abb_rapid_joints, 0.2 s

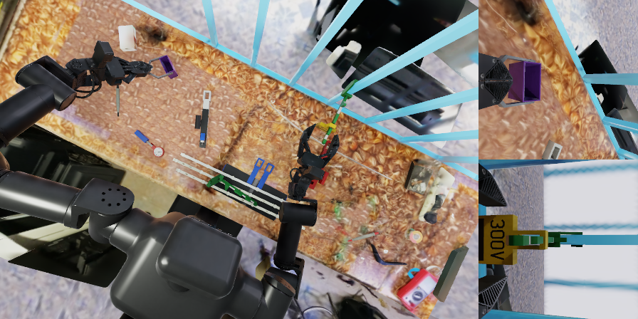R joints 7 -23 13 -120 -20 15 -18, 545 -194 134, 99 8 -9, 8 -100 0, 85. L joints -38 108 -72 -101 74 -2 -30, 400 501 95, 60 -38 -70, -53 -85 0, 0. Camera 295 32 996, -1 -1 -100, 52 -86 0
T_ROB_R: MoveAbsJ [7.3,-23.1,13.5,-120.5,-20.3,14.8,-18.1], vmax, fine, tool0;
T_ROB_R: g_MoveTo 84.5;
T_ROB_L: MoveAbsJ [-38.4,107.6,-71.7,-100.8,73.9,-2.2,-29.8], vmax, fine, tool0;
T_ROB_L: g_MoveTo 0.0;

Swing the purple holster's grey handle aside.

T_ROB_R: MoveAbsJ [7.1,-23.1,13.5,-120.3,-20.3,14.7,-18.0], vmax, fine, tool0;
T_ROB_R: g_MoveTo 84.4;
T_ROB_L: MoveAbsJ [-38.4,107.4,-72.8,-100.6,73.6,-3.9,-29.3], vmax, fine, tool0;
